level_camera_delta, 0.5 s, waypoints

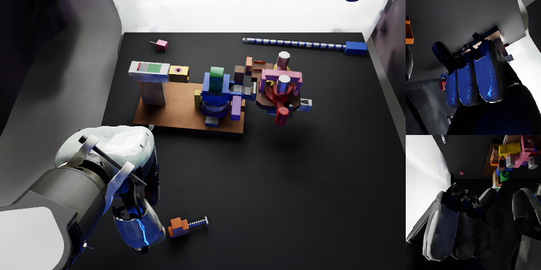R 172 262 407, -59 56 -58, 53 -27 -80, 21, tips 40 96 67, 43 48 71, 23 74 4, 38 72 -10, 49 71 -26. L -74 400 156, 63 78 -6, -12 17 98, 26, tips 34 -98 74, 34 -46 75, 17 -76 7, 31 -76 -4, 42 -80 -24. Camera 463, -2 83 56, 100 3 0

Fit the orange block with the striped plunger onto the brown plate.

R500500500500500500504i500500500m500500500 L528535498500500500506t500501500i500499500
